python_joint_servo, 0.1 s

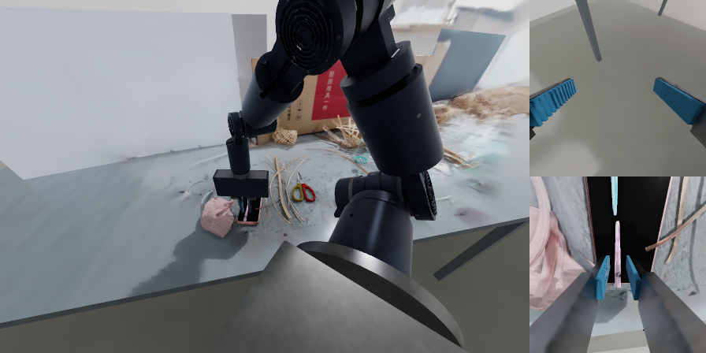R joints 56 106 68 103 32 53 27, 408 -339 31, 0 0 -100, -84 -54 0, 20. L joints -79 -90 105 -101 20 44 -22, 583 422 -271, 75 1 -67, 1 -100 0, 92. Torso joints 330. Base. Head -55 38. Camera 113 -63 486, 48 -63 -61, -81 -59 -2
right.servo_j([0.969, 1.858, 1.186, 1.790, 0.563, 0.929, 0.464])
right.gripper.move(0.020)
left.servo_j([-1.373, -1.571, 1.837, -1.759, 0.342, 0.765, -0.391])
left.gripper.move(0.092)
torso.move(0.330)
base.move(0.000, 0.000, 0.000)
head.move(-0.958, 0.663)

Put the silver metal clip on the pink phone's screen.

head.move(-0.957, 0.662)
